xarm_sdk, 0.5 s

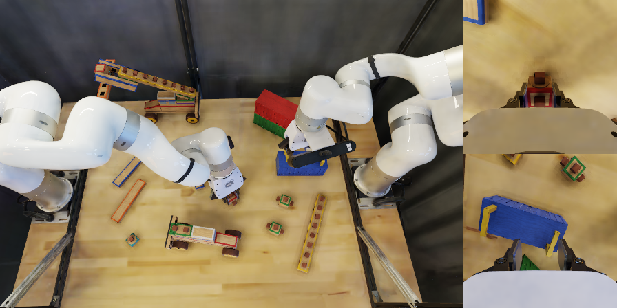R 62 -270 156, 0 0 -100, -26 97 0, 47. L -40 -56 25, -23 -13 -96, 50 -86 0, 31. Camera -350 -63 988, 44 0 -90, -4 -100 -2
right.set_servo_cartesian([61.7, -270.5, 155.9, -179.9, -0.1, -164.9])
right.set_gripper_position(453)
left.set_servo_cartesian([-39.9, -55.6, 25.2, 180.0, 15.4, 30.2])
left.set_gripper_position(299)

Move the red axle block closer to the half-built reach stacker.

right.set_servo_cartesian([61.7, -270.3, 155.9, -179.8, 0.0, -164.8])
right.set_gripper_position(462)
left.set_servo_cartesian([-40.1, -55.4, 24.2, 180.0, 15.5, 30.3])
left.set_gripper_position(461)
